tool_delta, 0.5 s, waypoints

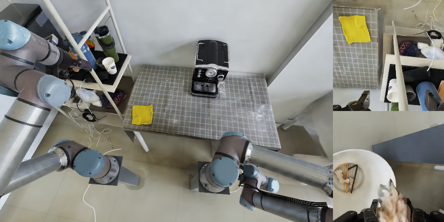R 437 1225 135, -41 87 28, -81 -49 34, 46. L -412 496 514, 4 87 49, -100 0 8, 88. Camera 930, -3 87 49, 100 4 0

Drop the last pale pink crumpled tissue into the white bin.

R501492538499500500535 L500500500500500500501
